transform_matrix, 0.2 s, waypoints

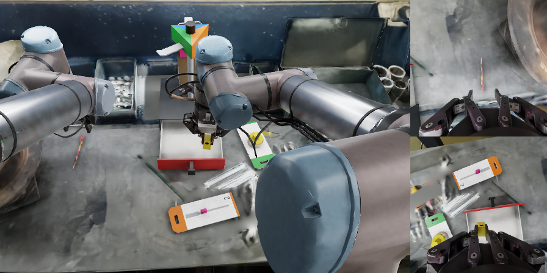R 560 -44 77, 0 0 -100, 14 99 0, 19. L 617 325 56, 0 0 -100, 9 100 0, 60. Camera 5 3 847, 59 -4 -81, -3 -100 3
right matrix: -0.990 0.139 -0.005 0.560 0.139 0.990 0.005 -0.044 0.005 0.004 -1.000 0.077; gripper: 0.019
left matrix: -0.996 0.087 0.003 0.617 0.087 0.996 0.003 0.325 -0.003 0.003 -1.000 0.056; gripper: 0.060

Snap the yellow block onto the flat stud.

right matrix: -0.927 0.375 -0.004 0.547 0.375 0.927 0.006 -0.043 0.006 0.004 -1.000 0.097; gripper: 0.000
left matrix: -0.996 0.086 0.002 0.617 0.086 0.996 0.003 0.325 -0.002 0.004 -1.000 0.056
